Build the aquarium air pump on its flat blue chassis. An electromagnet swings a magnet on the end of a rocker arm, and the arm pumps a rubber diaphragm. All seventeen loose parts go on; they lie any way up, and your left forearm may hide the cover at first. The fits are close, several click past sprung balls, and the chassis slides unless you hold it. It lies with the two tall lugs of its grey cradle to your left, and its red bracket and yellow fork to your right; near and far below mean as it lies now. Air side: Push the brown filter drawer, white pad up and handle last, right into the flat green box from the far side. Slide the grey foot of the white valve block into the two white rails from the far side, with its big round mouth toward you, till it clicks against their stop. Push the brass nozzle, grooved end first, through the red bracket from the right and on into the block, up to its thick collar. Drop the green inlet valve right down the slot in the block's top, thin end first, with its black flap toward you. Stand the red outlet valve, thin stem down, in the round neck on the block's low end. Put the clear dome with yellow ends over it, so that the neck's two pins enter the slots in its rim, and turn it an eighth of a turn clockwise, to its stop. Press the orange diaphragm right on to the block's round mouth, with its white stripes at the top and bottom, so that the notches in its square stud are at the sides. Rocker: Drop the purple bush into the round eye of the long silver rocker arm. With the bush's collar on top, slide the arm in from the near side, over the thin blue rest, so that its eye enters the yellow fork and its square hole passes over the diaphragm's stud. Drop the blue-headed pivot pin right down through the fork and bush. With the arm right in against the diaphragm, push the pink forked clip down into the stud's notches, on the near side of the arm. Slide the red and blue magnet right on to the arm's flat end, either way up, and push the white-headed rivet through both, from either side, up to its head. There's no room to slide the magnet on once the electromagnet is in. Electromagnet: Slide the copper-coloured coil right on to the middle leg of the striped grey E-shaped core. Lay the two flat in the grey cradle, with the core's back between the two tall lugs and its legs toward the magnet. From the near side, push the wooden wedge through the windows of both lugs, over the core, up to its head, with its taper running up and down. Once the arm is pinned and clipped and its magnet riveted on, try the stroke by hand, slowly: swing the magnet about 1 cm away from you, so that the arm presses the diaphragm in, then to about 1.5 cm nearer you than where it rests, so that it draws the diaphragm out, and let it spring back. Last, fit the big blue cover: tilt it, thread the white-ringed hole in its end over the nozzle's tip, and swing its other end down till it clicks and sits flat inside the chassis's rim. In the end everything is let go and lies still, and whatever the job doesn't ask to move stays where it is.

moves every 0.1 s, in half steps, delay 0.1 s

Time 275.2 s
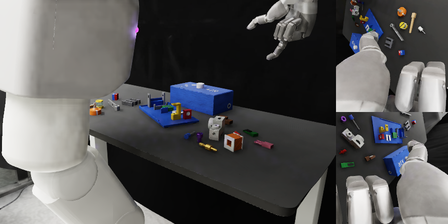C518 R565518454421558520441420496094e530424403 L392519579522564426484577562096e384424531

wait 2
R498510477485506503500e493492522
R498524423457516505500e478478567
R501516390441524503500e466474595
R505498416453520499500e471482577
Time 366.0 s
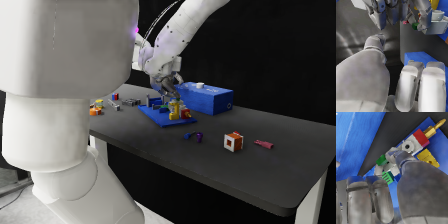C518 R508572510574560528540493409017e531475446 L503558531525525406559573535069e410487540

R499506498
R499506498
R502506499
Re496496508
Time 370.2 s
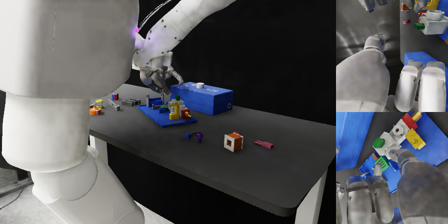C518 R498568506570568524535496407028e533478440 L503558531525525406559573535069e410487540

R506506481501536550500e533556404
R530500477504540551500e527552386
R555494471505542545500e519544377
R577490463506542537500e509532377
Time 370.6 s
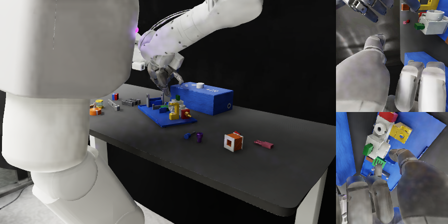C518 R502567502544589510508507401028e539489420 L503558531525525406559573535069e410487540

R588488458508538529500e502518384
R585490457507530520500e497506402
R570490461505522511500e495498427
R542494473503514505500e496496456
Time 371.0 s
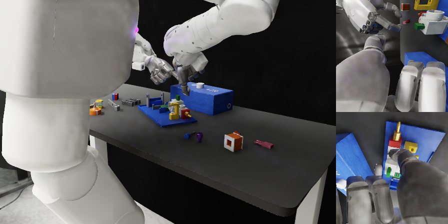C518 R519564495528596506480512403028e540492397 L503558531525525406559573535069e410487540

R515500490e498500487
hold
hold
hold
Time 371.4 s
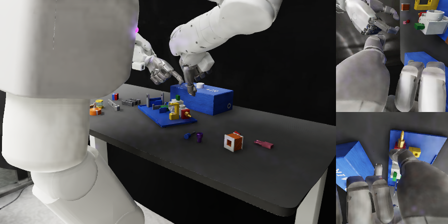C518 R523564492527596506476513404028e539492391 L503558531525525406559573535069e410487540

hold
R536522465494516502500e496500476
R615566375482548498500e484494425
R664586295471568494500e475478395
R625562317475554493500e479474417
R550524418489522495500e491488467
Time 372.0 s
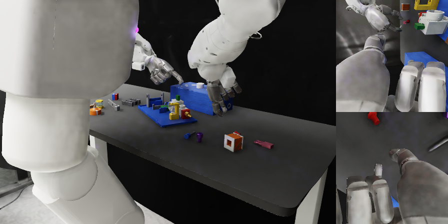C518 R547576463528595483444501417028e536490378 L503558531525525406559573535069e410487540

R507504485
hold
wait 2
R503512498
R504524495
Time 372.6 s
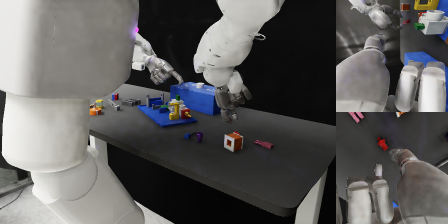C518 R551579457528594479439500421028e535489375 L503558531525525406559573535069e410487540

R502526496
R503520498
R503520498
R502524496
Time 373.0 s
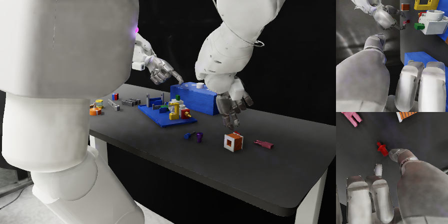C518 R552583456528594478439500421028e535490376 L503558531525525406559573535069e410487540

R500518497
R502516499
R503520498
R500516497498498501490
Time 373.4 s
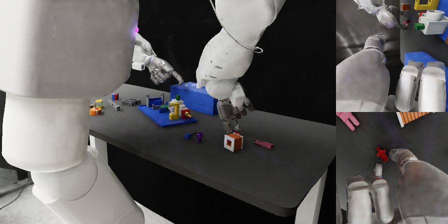C518 R553588456528594478439500421028e535492377 L503558531525525406559573535069e410487540

R499510498498498501490
R502506499
hold
R498502501500500500481
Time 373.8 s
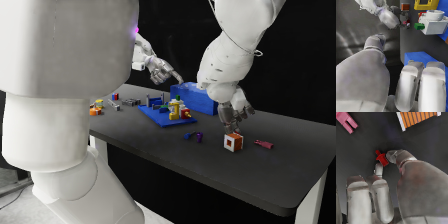C518 R553590455528594478440499420020e534493378 L503558531525525406559573535069e410487540

R498500501500500500481e495508496
R500500500500500500495e494506495
R498504497500500500495
R500500500500500500495
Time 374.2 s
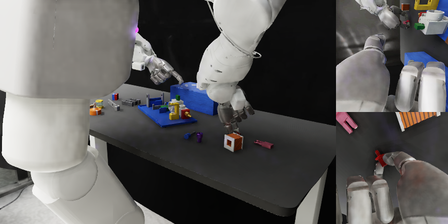C518 R553590455528594478440499420008e534494377 L503558531525525406559573535069e410487540

hold
hold
hold
hold
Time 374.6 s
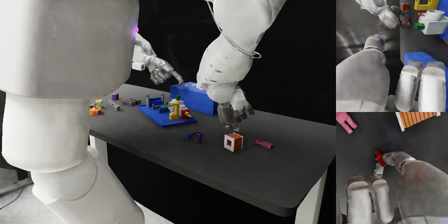C518 R553590455527594478439499420008e534493377 L503558531525525406559573535069e410487540

R500488500
R500478500
R503474500
R503472500
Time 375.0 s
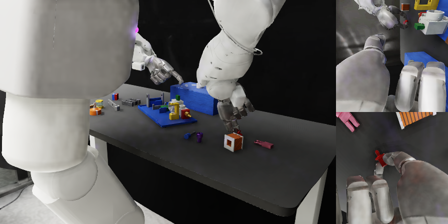C518 R553587455527594478440499420008e534492376 L503558531525525406559573535069e410487540

R502472499
R502482499
R502482499
R500476500
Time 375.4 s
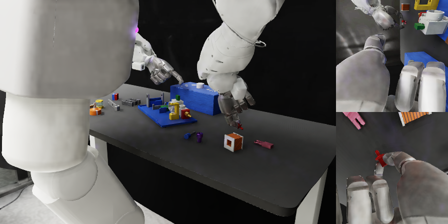C518 R553582455528594478440499420008e534490374 L503558531525525406559573535069e410487540

R500486500
R500496500
hold
hold
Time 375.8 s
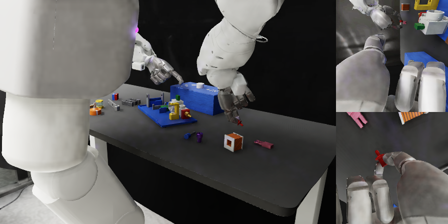C518 R553579455527594478440499420008e534489374 L503558531525525406559573535069e410487540

hold
R491504509502500506495e501502504
R465510534509498523495e505508514
R434510566515494543495e508512526
R412498594523490557495e511514536
R402478611531486561495e511514544
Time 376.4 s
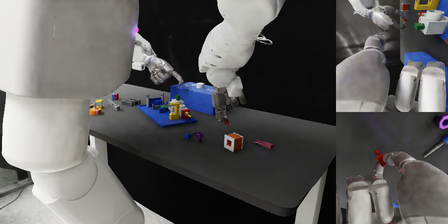C518 R542581466504599487443491418008e535490378 L503558531525525406559573535069e410487540

R406456613534486559495e511512544
R418440602533486550495e510508542
R439442580528488539495e508504536
R466462549518494522495e503502522
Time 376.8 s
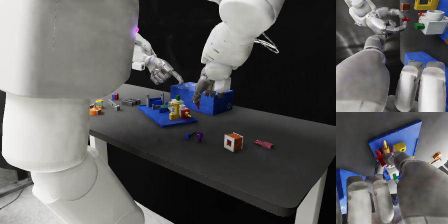C518 R523571488463592509456491410008e538492386 L503558531525525406559573535069e410487540

R488484518507498507495e501502509
R498498504
hold
hold
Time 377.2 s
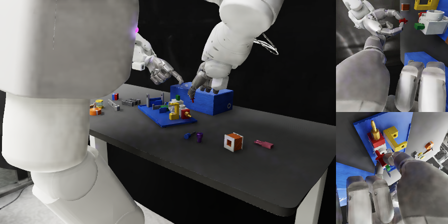C518 R520568492456589513459493409008e538493389 L503558531525525406559573535069e410487540

hold
R489502512505498507495e499508508
R466510539519494521495e494528529
R450516554529492531495e488542542
R457512540523494523495e488534535
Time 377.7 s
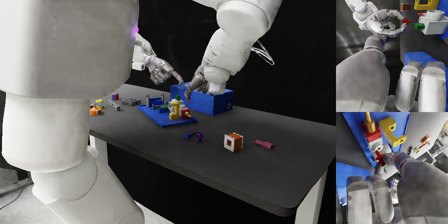C518 R515569498447582520462498408008e537496392 L503558531525525406559573535069e410487540

R482504515509496509495e495514513
R497502502
hold
hold
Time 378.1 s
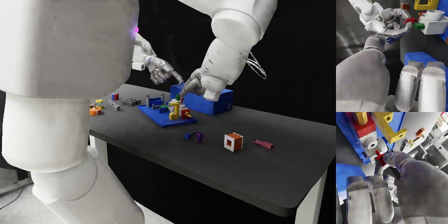C518 R512570502440577524464501407008e536500396 L503558531525525406559573535069e410487540

hold
R502504499502502499495
R502506499
R500508497502500499495
R500508497504500499495
R500506500
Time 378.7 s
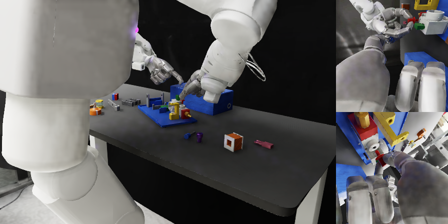C518 R512571501441577526463503407008e536500396 L503558531525525406559573535069e410487540

R500504500
R500504500
R500506500
R500506500
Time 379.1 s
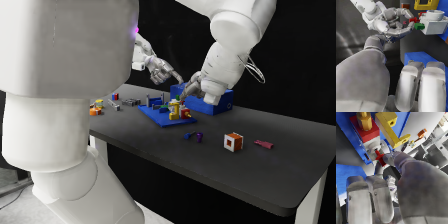C518 R512573501441576527463504407008e535501396 L503558531525525406559573535069e410487540

R500504500
R499506498
R499508498
R500508500
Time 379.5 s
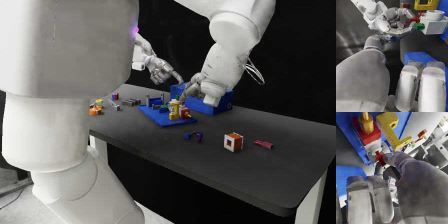C518 R512574501441576527463504407008e535502396 L503558531525525406559573535069e410487540

R500504500
hold
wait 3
R500504500
R500506500
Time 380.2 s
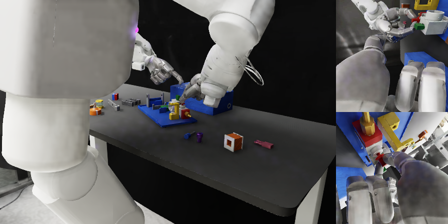C518 R512575501441576527463504407008e535502397 L503558531525525406559573535069e410487540

R500506500
R500506500
R500508500
R500504500
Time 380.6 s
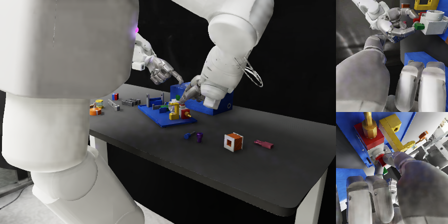C518 R512576501441576527463504407008e535502397 L503558531525525406559573535069e410487540

hold
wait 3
R500502500500502500514
R500502500500502500514
R499502498500500500509
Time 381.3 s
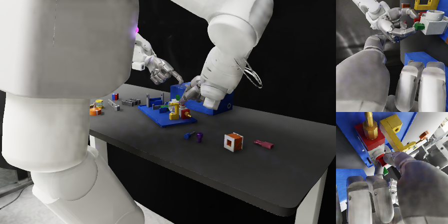C518 R512576501441576527463504407012e535503397 L503558531525525406559573535070e410487540

R499500498
hold
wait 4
R502494499
R503488498
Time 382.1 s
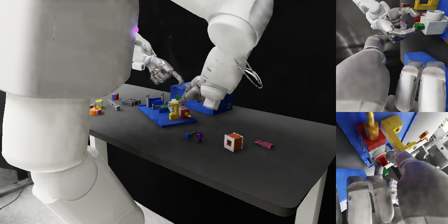C518 R512576501441576527463504407017e535502397 L503558531525525406559573535070e410487540

R509478499
R512472499
R513472498
R512476499
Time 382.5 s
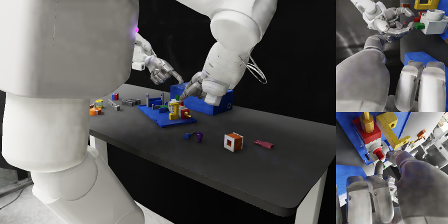C518 R513572500441576527463504407017e536500395 L503558531525525406559573535070e410487540

R512476499
R512474499
R512476499
R508486501
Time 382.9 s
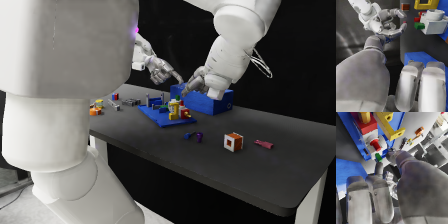C518 R515566499441576527463504407017e537498393 L503558531525525406559573535070e410487540

R504496502
R502498503
R502498503
R504498502
R504498502
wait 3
L502496499512504504500e502478506
L502486499536510509500e503436515
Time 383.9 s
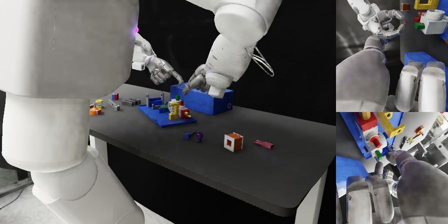C518 R515566499441576527463504407017e537497392 L503558531524527407559572536070e410485540

L501480504540510508500e502430516
L500486507520504503500e500466507
L500496503
hold
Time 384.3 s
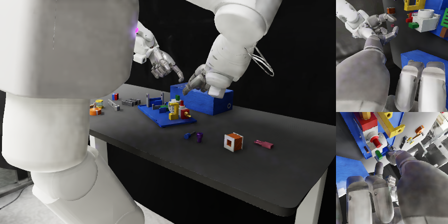C518 R515566499441576527463504407017e537497392 L503555531517545413558567546070e411476542

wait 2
L496504505503502500500e500498500
L483516514511502502500e495494503
L465528527522504504500e487486506
L447540542533506506500e481480508
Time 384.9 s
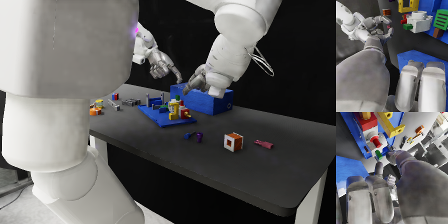C518 R515566499441576527463504407017e537497392 L500558533516551416558565550070e410475542

L433546554540510508500e477474509
L420546564545512508500e471470508
L406542568548516505500e464466508
L397536570549520504500e461464508
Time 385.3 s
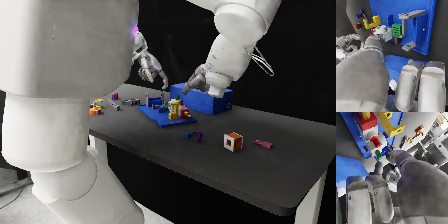C518 R515566499441576527463504407017e537497392 L483568545505576436560549563070e404469544

L394530565547522501500e457464505
L391522554543524499500e453464503
L391512540538526498500e451466500
L396506522531528495500e450468498
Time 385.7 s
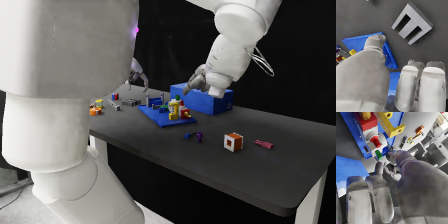C518 R515566499441576527463504407017e537497392 L459575557495594466572527564070e395461545

L403502502524530493500e452472497
L412498483518530490500e452474495
L424494468511528488500e455478492
L436492457505526487500e458482493
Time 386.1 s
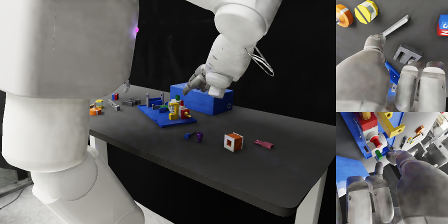C518 R515566499441576527463504407017e537497392 L438576556496599484586512549070e384455544

L447490449502522486500e461486490
L459488448501518487500e467488491
L469488456498514490500e473492492
L479490466496510491500e481494494
